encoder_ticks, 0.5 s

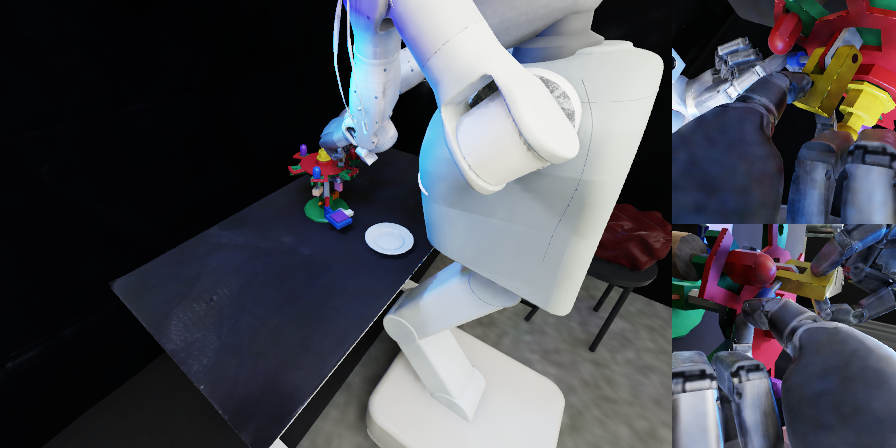R joints 115 -27 -52 71 -10 28 2, 495 -73 200, -51 65 -56, -74 0 67, 0, tips -39 -91 193, -39 -95 193, -26 -75 100, -5 -78 93, 13 -85 83. L joints 141 4 -64 114 32 -55 4, 465 -18 231, 30 -54 -78, 84 53 -4, 11, tips -39 85 192, -40 105 193, -25 77 99, -4 79 94, 15 84 84. Camera -80 660 622, 51 -60 -62, -77 -64 0
3359,1739,1457,2851,1930,2366,2070,0,-39,-91,193,-39,-95,193,-26,-75,100,-5,-78,93,13,-85,83,3651,2095,1322,3349,2408,1418,2094,11,-39,85,192,-40,105,193,-25,77,99,-4,79,94,15,84,84

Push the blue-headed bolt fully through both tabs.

3362,1748,1459,2857,1938,2363,2055,0,-39,-90,194,-39,-95,193,-26,-76,100,-5,-78,93,13,-85,83,3651,2091,1324,3349,2402,1418,2086,0,-40,85,192,-40,105,193,-25,77,99,-4,79,94,15,84,84
